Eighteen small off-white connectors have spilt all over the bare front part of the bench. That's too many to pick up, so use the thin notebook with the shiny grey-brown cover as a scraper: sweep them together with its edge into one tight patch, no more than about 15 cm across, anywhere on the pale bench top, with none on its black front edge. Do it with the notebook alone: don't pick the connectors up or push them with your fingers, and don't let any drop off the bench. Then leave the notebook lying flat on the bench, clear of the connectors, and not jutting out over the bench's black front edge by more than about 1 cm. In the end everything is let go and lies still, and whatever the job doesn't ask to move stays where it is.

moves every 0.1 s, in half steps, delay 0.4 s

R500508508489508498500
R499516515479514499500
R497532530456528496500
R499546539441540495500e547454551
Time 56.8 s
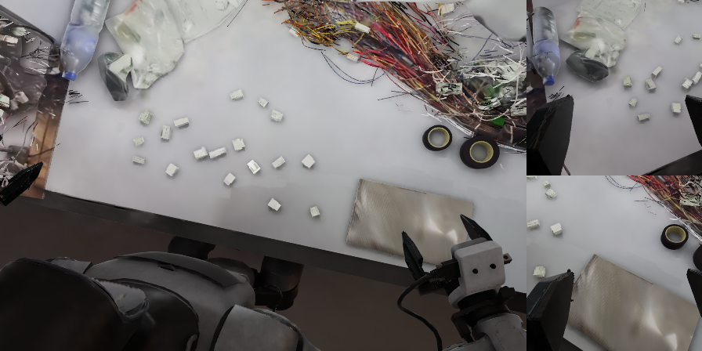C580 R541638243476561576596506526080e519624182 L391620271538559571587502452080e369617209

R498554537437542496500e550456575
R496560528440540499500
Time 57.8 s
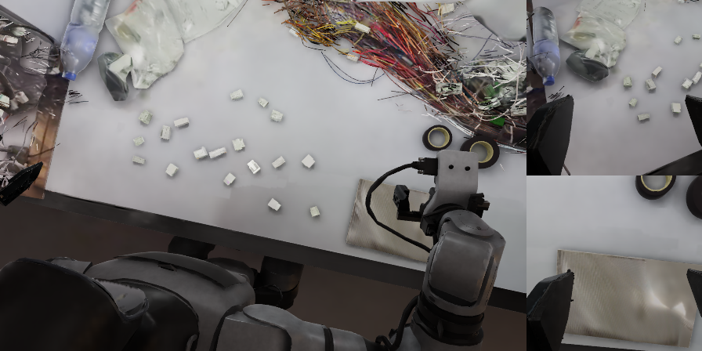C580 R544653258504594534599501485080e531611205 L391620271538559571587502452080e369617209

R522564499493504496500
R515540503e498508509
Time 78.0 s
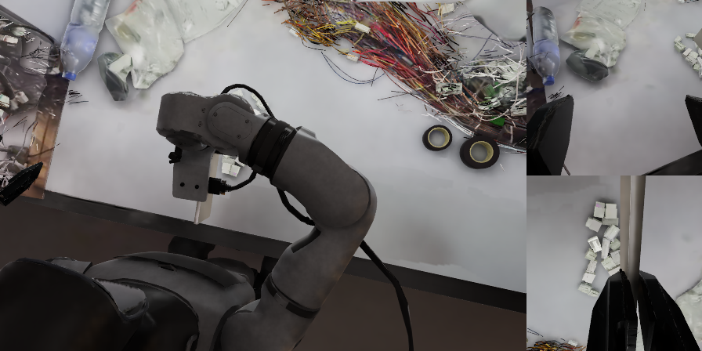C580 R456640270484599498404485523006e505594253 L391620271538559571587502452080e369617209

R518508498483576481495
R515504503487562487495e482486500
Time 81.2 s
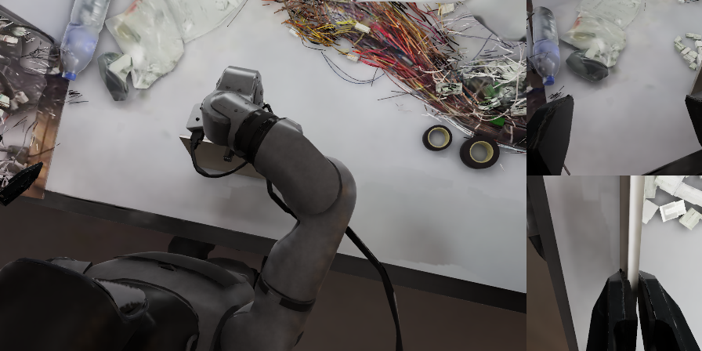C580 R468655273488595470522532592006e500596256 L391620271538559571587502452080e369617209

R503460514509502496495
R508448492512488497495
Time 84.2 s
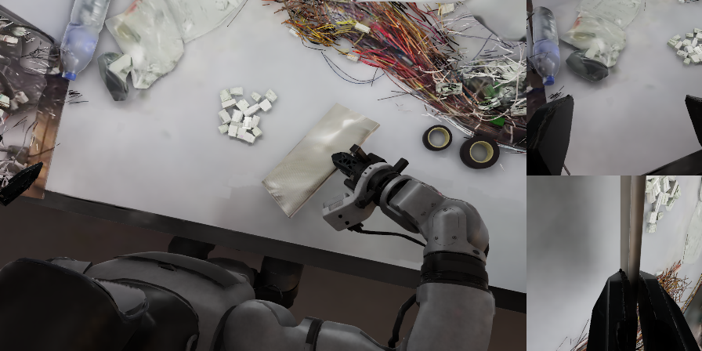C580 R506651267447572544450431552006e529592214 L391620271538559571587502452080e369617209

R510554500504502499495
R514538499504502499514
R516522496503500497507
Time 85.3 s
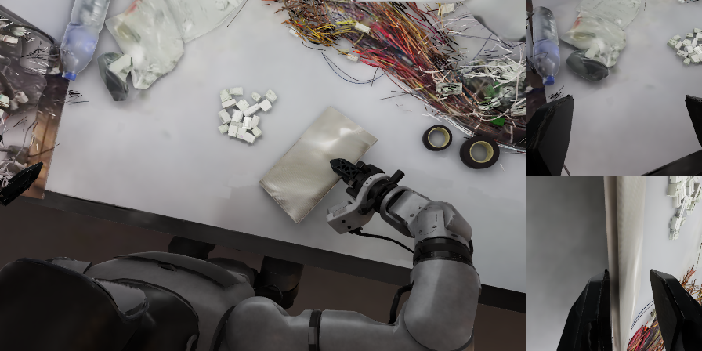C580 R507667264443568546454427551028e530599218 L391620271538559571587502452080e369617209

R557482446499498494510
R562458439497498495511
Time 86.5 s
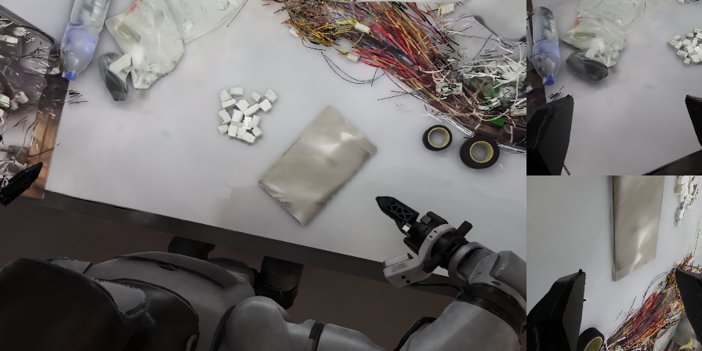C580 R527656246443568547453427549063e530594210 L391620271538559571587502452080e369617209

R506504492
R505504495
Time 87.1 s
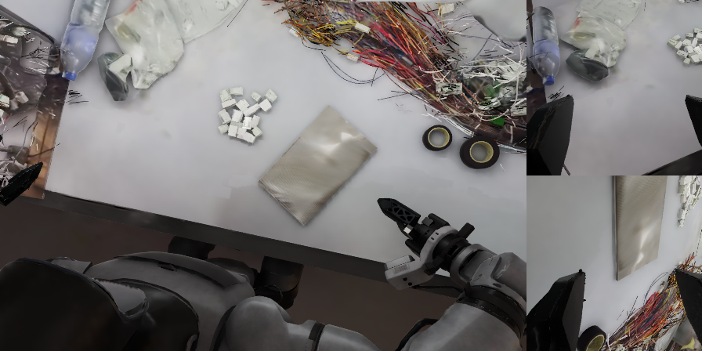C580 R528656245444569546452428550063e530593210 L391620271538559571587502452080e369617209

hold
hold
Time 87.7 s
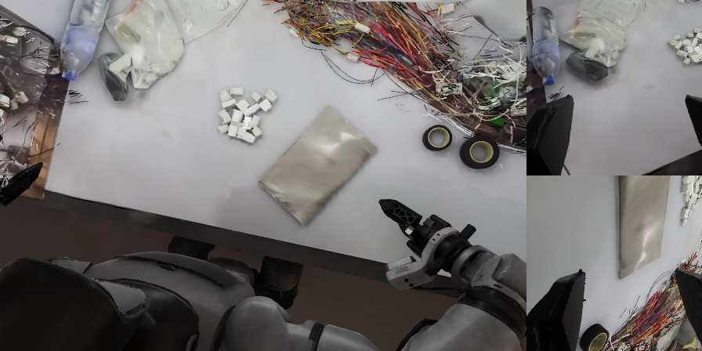C580 R528656245445570546452428551063e530593210 L391620271538559571587502452080e369617209

hold
hold
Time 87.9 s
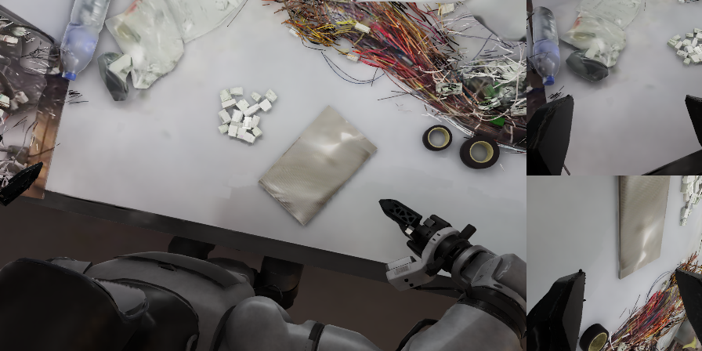C580 R528656245445570546452428551063e530593210 L391620271538559571587502452080e369617209

hold
hold
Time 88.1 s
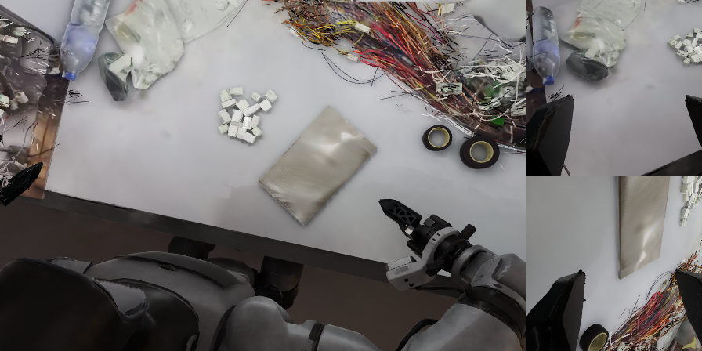C580 R528656245445570546452428551063e530593210 L391620271538559571587502452080e369617209

hold
hold
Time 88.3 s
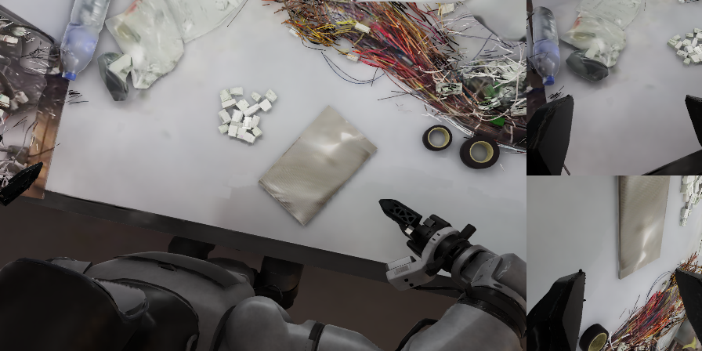C580 R528656245445570546452428551063e530593210 L391620271538559571587502452080e369617209

done
